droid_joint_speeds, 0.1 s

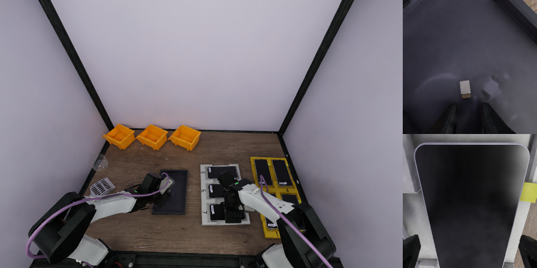R joints 30 86 47 -47 -1 116, 211 -181 36, 5 4 -100, -100 -5 -5, 87. L joints -31 89 34 0 4 7, 290 125 20, 45 -34 -82, -62 -78 -2, 20. Camera -83 -48 859, 69 0 -73, 2 -100 1

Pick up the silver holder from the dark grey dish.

[0.00, 0.00, 0.00, 0.00, 0.00, 0.00, 0.00, -0.19, 0.04, -0.46, 0.91, -0.40, -0.39, 0.78]
